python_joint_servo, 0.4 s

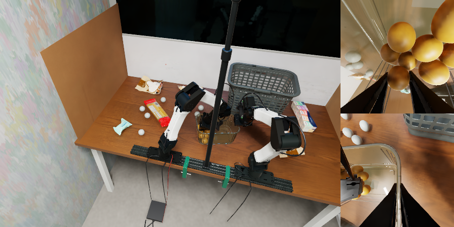R joints 20 71 41 -29 -5 7, 282 -136 122, 47 25 -85, 27 -95 -13, 7. L joints -49 111 72 -64 -24 34, 250 76 64, 18 42 -89, -97 -5 -22, 38. Camera -691 41 1022, 71 18 -68, 25 -97 0
right.servo_j([0.346, 1.230, 0.716, -0.498, -0.082, 0.121])
right.gripper.move(0.007)
left.servo_j([-0.853, 1.941, 1.261, -1.113, -0.411, 0.594])
left.gripper.move(0.038)

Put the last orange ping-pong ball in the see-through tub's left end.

right.servo_j([0.346, 1.238, 0.718, -0.510, -0.081, 0.119])
right.gripper.move(0.000)
left.servo_j([-0.844, 1.952, 1.281, -1.098, -0.412, 0.603])
left.gripper.move(0.047)
